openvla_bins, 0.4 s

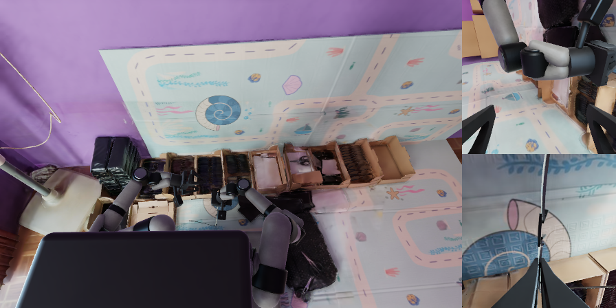R -66 266 1305, -24 55 80, -97 -13 -20, 2. L -138 138 1107, 90 22 38, -44 47 76, 89. Camera 1355, -1 -52 -85

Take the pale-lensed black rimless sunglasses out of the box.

121 146 156 128 162 105 0 128 128 128 128 129 128 252
